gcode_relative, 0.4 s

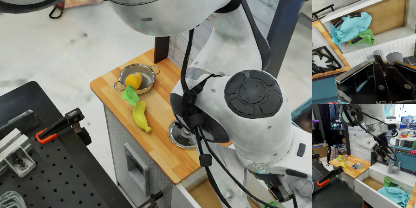R 581 -204 149, 32 -8 -94, 26 96 0, 0. Camera 193 -365 853, 35 50 -79, 82 -57 0

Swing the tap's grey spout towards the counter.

G91 G1 X5.1 Y-1.5 Z0.0 A0.0 B0.0 C0.0 S0.0
